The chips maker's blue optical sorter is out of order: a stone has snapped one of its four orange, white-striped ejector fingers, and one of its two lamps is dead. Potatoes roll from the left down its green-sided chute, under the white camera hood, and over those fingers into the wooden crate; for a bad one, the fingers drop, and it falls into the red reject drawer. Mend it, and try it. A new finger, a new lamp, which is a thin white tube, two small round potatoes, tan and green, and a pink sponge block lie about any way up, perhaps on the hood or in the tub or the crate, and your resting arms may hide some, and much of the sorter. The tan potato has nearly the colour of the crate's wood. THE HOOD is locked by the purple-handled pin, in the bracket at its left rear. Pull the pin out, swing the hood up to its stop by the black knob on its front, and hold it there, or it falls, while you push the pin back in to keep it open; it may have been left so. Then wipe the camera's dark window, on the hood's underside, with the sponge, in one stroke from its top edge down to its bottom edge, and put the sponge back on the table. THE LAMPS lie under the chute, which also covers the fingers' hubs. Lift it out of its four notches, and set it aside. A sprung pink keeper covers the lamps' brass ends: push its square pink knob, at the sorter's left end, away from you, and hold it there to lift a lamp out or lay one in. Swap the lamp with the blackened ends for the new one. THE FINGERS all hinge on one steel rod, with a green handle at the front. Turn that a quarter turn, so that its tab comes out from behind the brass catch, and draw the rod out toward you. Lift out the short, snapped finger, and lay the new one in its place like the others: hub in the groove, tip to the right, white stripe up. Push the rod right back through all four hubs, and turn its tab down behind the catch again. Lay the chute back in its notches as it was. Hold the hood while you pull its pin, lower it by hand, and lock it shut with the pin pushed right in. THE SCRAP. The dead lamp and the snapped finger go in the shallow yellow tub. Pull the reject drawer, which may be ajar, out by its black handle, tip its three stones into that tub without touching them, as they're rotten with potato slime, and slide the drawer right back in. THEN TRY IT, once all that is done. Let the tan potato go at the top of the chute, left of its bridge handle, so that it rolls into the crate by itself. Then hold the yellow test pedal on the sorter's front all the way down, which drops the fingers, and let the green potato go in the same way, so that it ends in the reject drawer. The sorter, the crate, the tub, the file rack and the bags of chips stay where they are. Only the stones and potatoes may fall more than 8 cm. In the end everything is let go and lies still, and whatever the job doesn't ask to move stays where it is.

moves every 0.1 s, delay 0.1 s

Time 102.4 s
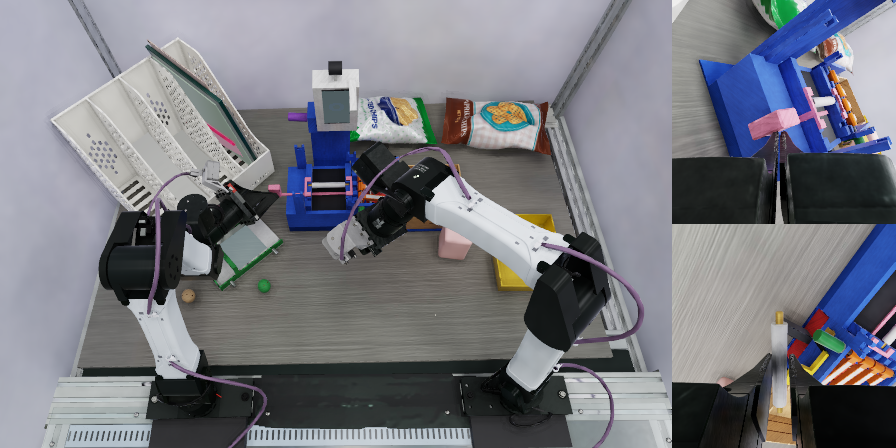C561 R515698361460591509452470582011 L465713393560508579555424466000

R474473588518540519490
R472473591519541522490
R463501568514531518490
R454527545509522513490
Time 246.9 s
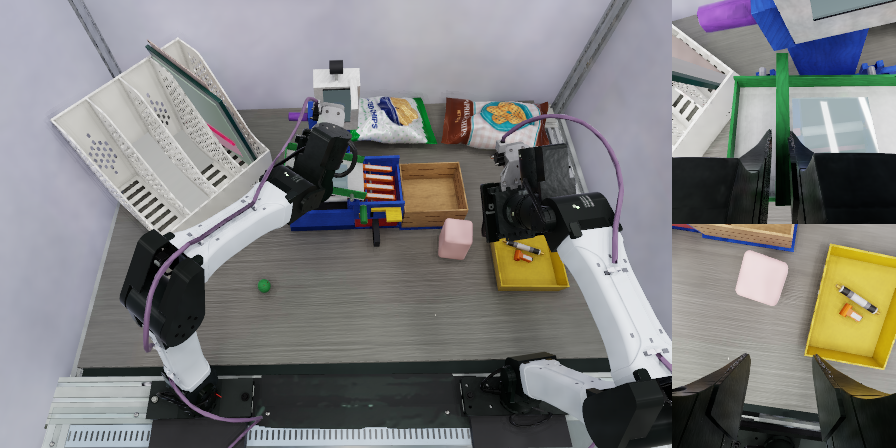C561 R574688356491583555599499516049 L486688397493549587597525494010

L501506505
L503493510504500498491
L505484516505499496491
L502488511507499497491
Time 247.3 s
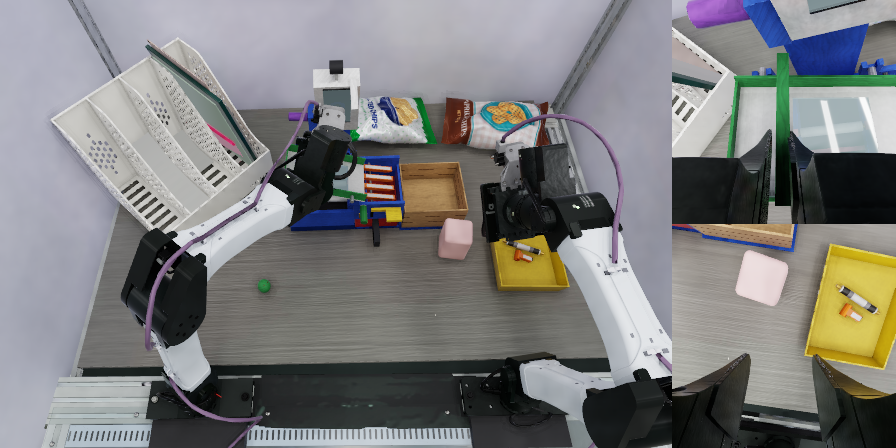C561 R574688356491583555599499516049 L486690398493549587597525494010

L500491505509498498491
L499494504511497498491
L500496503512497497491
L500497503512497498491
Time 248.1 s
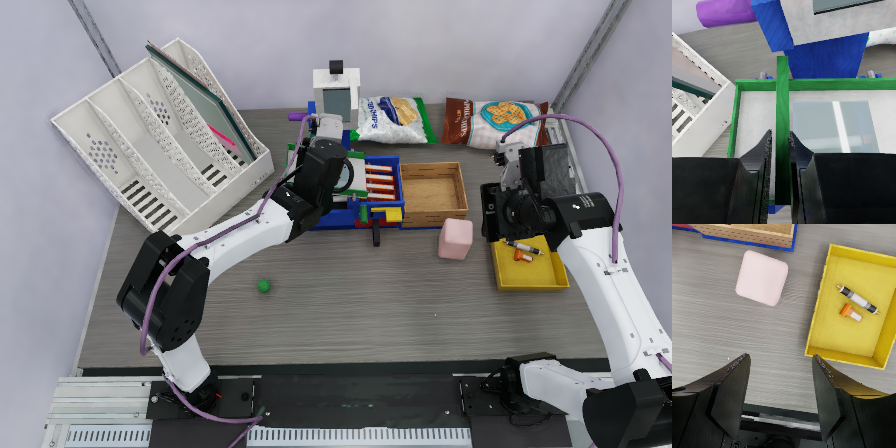C561 R574688356491583555599499516049 L486691398493535593598521500010

L499503496508500503491
L499503497505500504491
L498502497502500505491
L498504499500500505491
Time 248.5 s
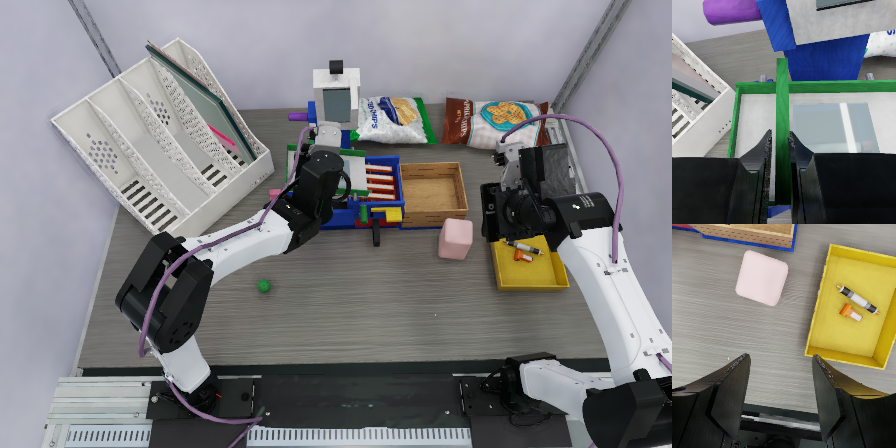C561 R574688356491583555599499516049 L486691398493529596598520501010

L499507500499500505491
L500509501498501505491
L501510500498501505491
L501510500498501504491
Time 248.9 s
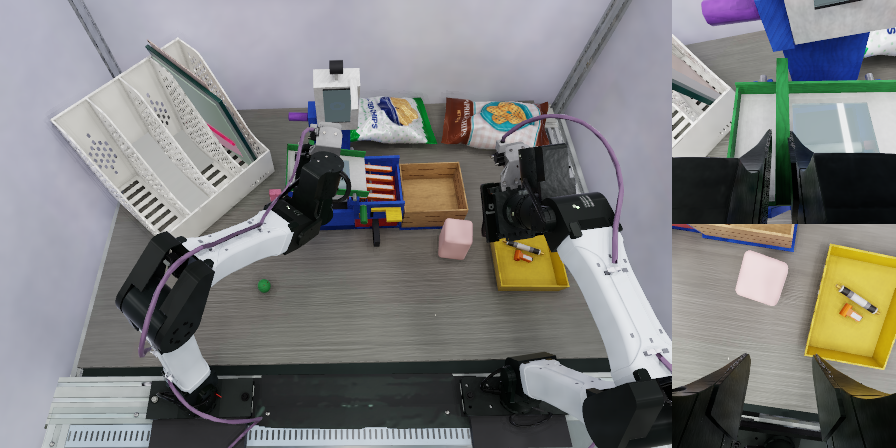C561 R574688356491583555599499516049 L486691398493529596598521501010

L501509500498501504491
L501509500498501504491
L501509500498501504491
L501509500498501504491
L501509500498501503491
L501509500498501503491
L501509500498501503491
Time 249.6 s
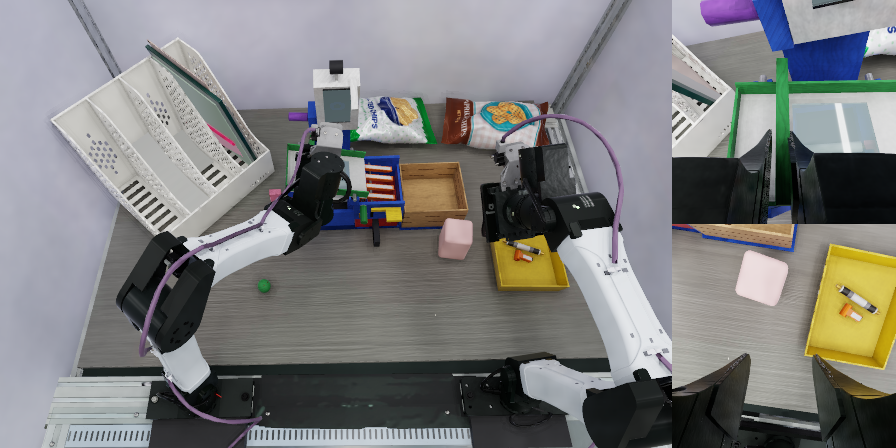C561 R574688356491583555599499516049 L487691398493528596598522501010

L501509500498501503491
L501509500498501503491
L501511501498501502491
L501513501498502502491
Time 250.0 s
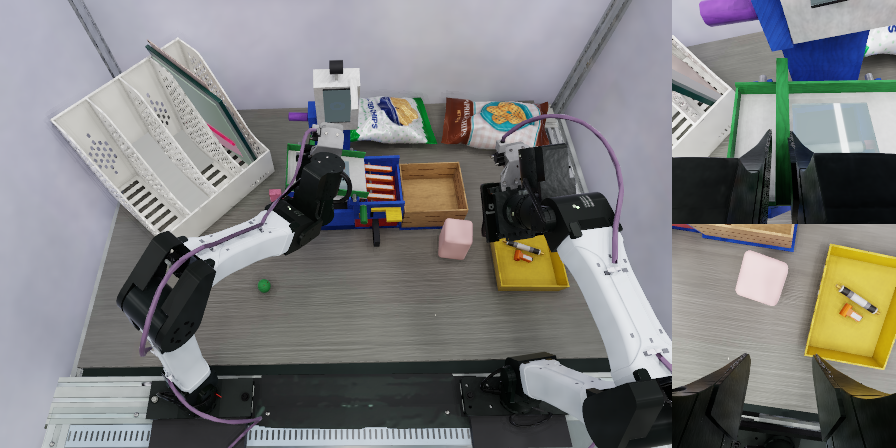C561 R574688356491583555599499516049 L487691398493528596597523501010

L500513502497502502491
L499514502497502502491
L499513502497501502491
L499513502497501502491
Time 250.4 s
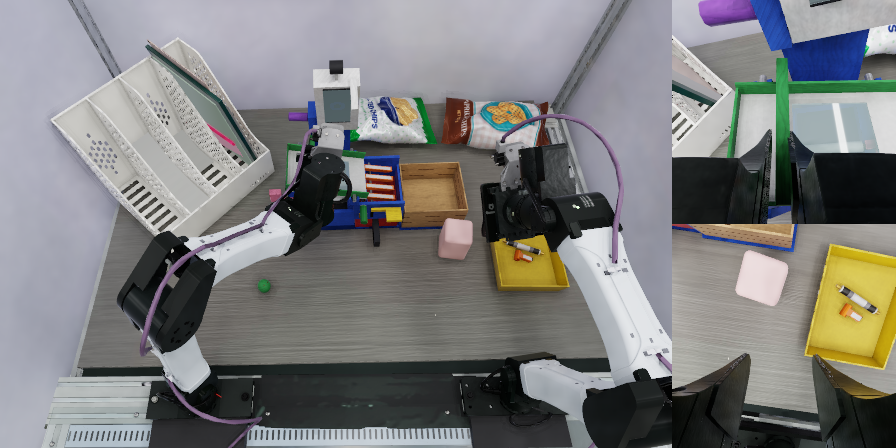C561 R574688356491583555599499516049 L487692398493528596597523500010

L498512502497501502491
L497511502498500502491
L497511502
L497511502
L498511502
L498511502
L498511502
L498511502
L498511502
L498511502
L501496505500500499521
L505481508502500498521
R491510513503502497500 L504481508502500498519
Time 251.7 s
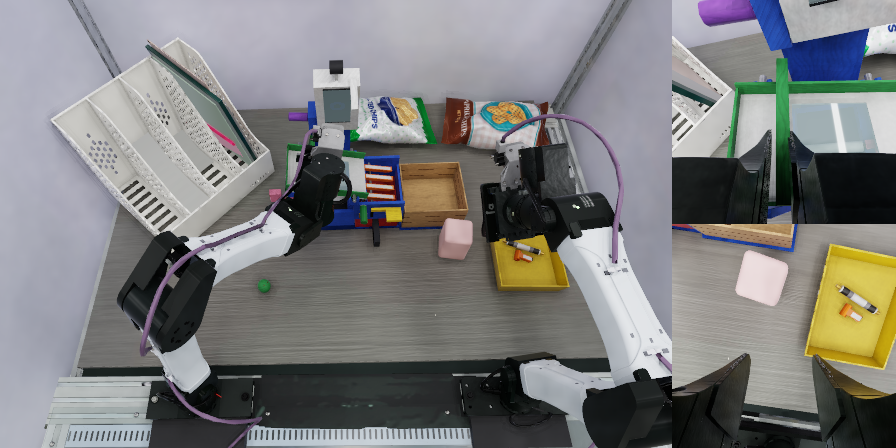C561 R574688356491583555599499516049 L487692398493528596597523500019

R483521526505503494500 L505481507502500497500
R468529537510504492500 L501482490501499499500
R459537541512506491500 L497482475500498501500
R452534537516508493500 L497476467
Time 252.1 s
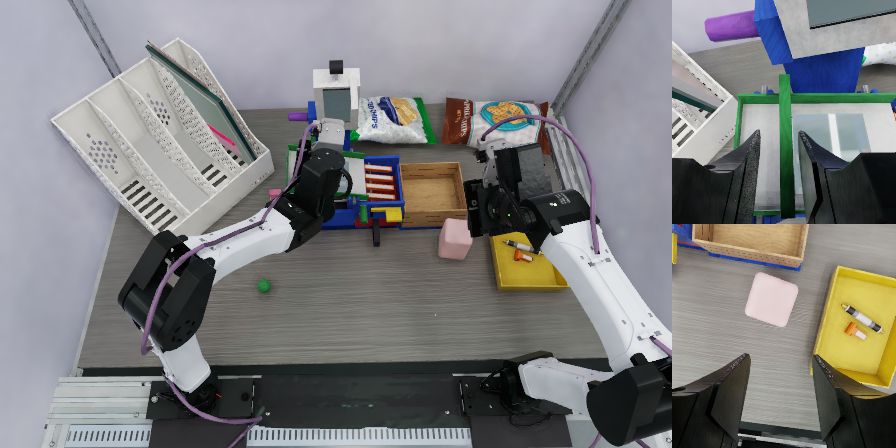C561 R567692362494580559598494518049 L487689399493526596597522501029

R449526536521510495500 L497471463
R446521528525511498494 L500458470501500500500
R445520521526512501494 L502451477500501502500
R446524511526512504493 L511447486494508508500
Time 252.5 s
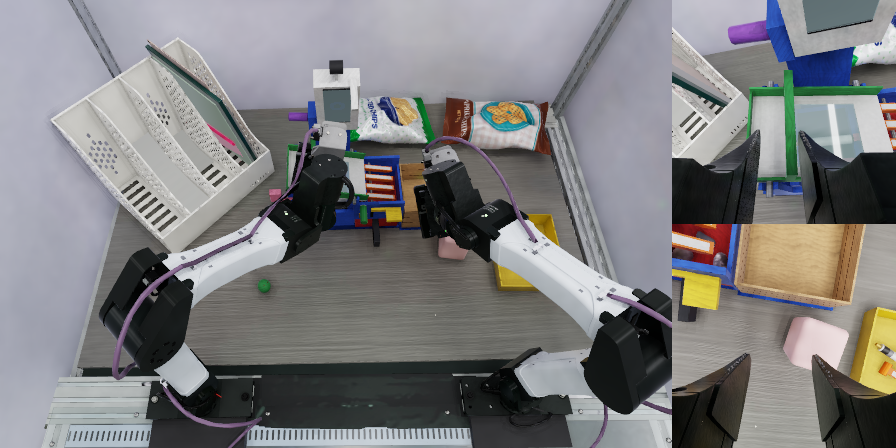C561 R548702369498571571598486517047 L488681391494525597597523500029

R448526504526512506500 L521438493491515511500
R456532495525512508500 L519429490489519514506
R461536488524512510500 L515434483486522518506
R472536488522511512500 L503447474483523522508
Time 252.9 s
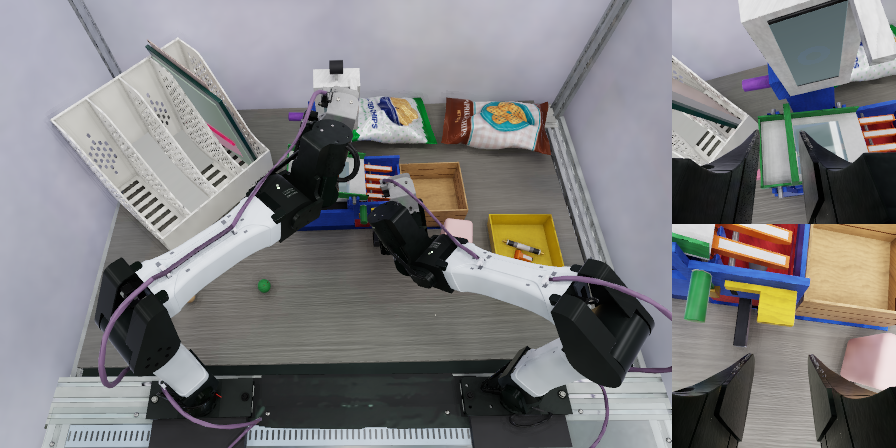C561 R530712367498555583598487511042 L493657391502525597596527491031

R479534490521511513500 L494456468481523524500
R491526505516508510500 L486468461480526526506
R499519517511506507500 L482474457480528526500
R503508518507504505500 L486508482480533527506
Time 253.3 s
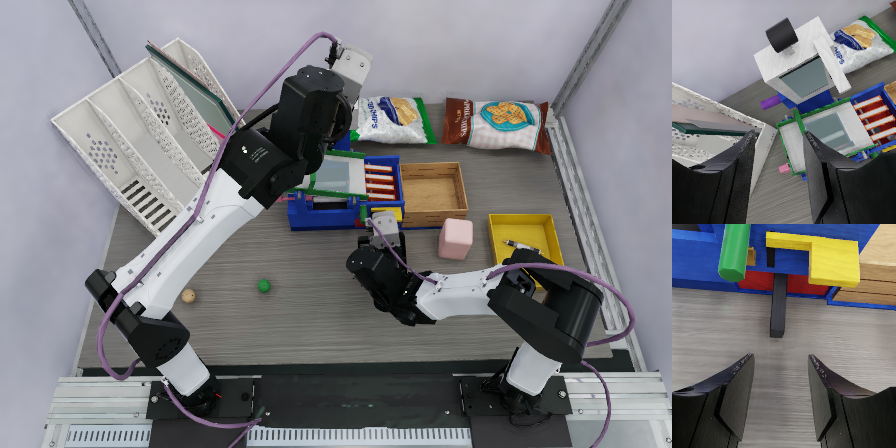C561 R522725364497543590600493507042 L493636385518535592586539468038

R506502512505503502500 L493538509479538528500
R503497503504502501500 L500560536483544525506
R500495498503501501500 L508563550487549520500
R501498496 L508551546493552510500
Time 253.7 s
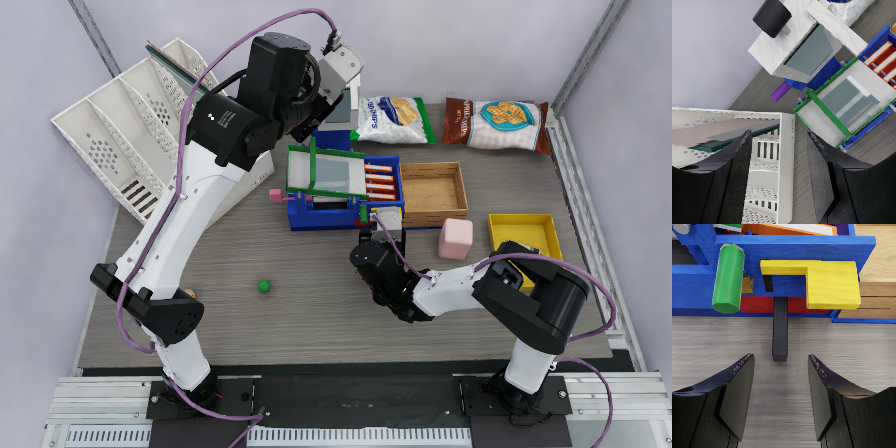C561 R521724369498538593600500503042 L487642392531554578563550440043

R503499495 L505533539499552502500
R503499496 L498519534506553494500
R504499496 L493510534512553489500
R504499497 L487507530517550484500
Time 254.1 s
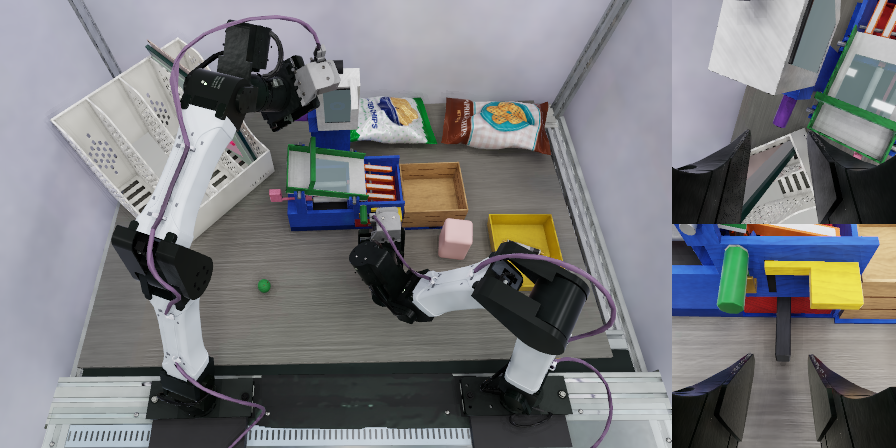C561 R521724368497538593600500503042 L481660409555562556530547417044

R504499496 L484503526520546481500
R504499497 L494506508516536483500
R504499497 L505508493512528486500
R504499497 L516502485507520490500
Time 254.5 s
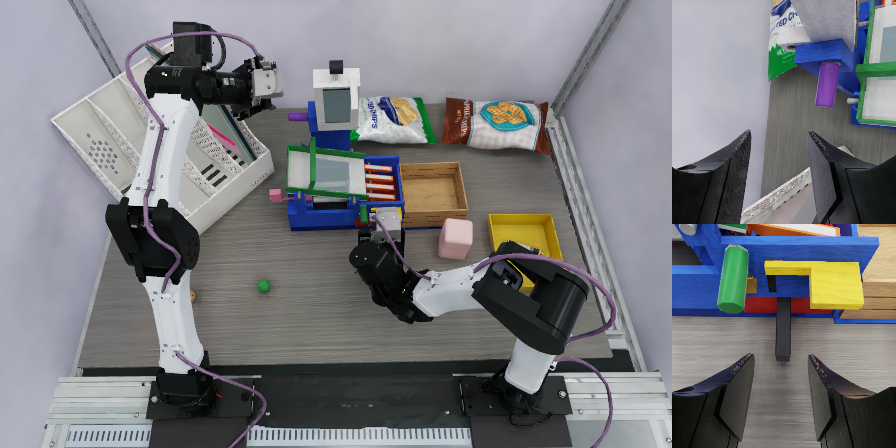C561 R521724368497538593600500503042 L469668421577548541510555417044

R504499497 L520493482504515492500
R504499496 L517487483500509492500
R504500497 L515498481492506493500
R504500497 L513500481491505494500
